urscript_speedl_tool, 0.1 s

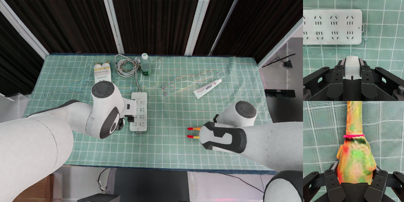R 308 851 204, 0 100 0, -11 0 -99, 56. L -156 774 243, 0 100 0, -1 0 -100, 24. Camera 884, -1 91 41, 100 2 0

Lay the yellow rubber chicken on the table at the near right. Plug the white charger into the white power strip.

speedl(in_tool([0.006, 0.003, 0.002, 0.00, 0.00, 0.00]), a=5) # right
rq_move(204) # right
speedl(in_tool([-0.004, 0.002, 0.001, 0.00, 0.00, 0.00]), a=5) # left
rq_move(254) # left
